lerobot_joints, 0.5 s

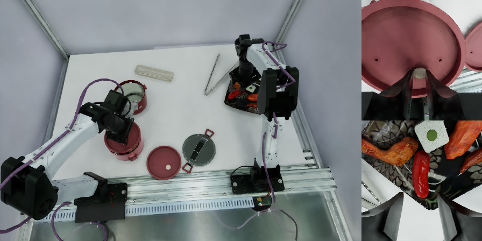R joints 1 124 103 -64 13 65, 429 -303 77, 10 -23 -97, -90 -43 1, 54. L joints -27 71 50 -56 0 -5, 186 207 107, 22 -12 -97, -39 -92 3, 20. Camera -151 -8 888, 46 -2 -89, -7 -100 -2
{"right_j1.pos": 1.2, "right_j2.pos": 124.0, "right_j3.pos": 103.2, "right_j4.pos": -64.1, "right_j5.pos": 13.0, "right_j6.pos": 64.8, "right_grip.pos": 60, "left_j1.pos": -27.4, "left_j2.pos": 71.0, "left_j3.pos": 50.3, "left_j4.pos": -55.7, "left_j5.pos": 0.1, "left_j6.pos": -5.0, "left_grip.pos": 22}

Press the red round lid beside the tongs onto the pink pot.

{"right_j1.pos": 1.2, "right_j2.pos": 124.0, "right_j3.pos": 103.2, "right_j4.pos": -64.1, "right_j5.pos": 13.0, "right_j6.pos": 64.8, "right_grip.pos": 61, "left_j1.pos": -28.0, "left_j2.pos": 72.0, "left_j3.pos": 46.5, "left_j4.pos": -51.8, "left_j5.pos": -1.2, "left_j6.pos": -5.7, "left_grip.pos": 0}
